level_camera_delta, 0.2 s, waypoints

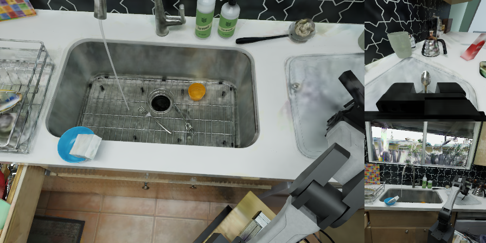R 581 688 360, 79 32 52, 55 2 -84, 12. Camera 996, 0 91 41, 100 0 0

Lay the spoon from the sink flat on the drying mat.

R478531498488495511488
